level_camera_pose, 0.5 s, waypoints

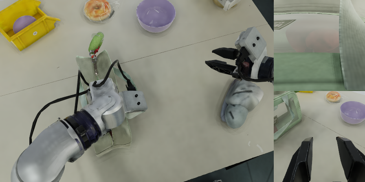R 180 496 321, -75 42 51, 57 2 82, 33. L -67 612 202, 0 100 -2, 27 -2 -96, 32. Camera 695, 0 90 43, 100 0 0
R545624330425542551557502582033 L483653301500600498527498404032

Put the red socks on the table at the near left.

R545624330425542551557501582033 L483636305500600499527499404000
